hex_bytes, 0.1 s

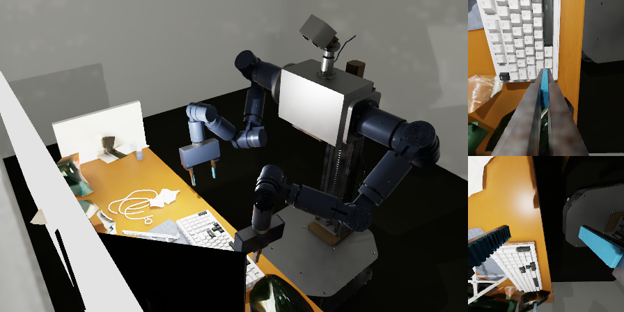R -127 1031 1336, 10 98 -17, 86 0 52, 92. L 72 1033 902, -6 99 9, 85 0 53, 0. Base. Head -22 51. Camera 1141, 0 56 83, 100 0 0

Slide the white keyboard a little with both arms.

800800800800800800019800800800800800800FFF83C813805800800
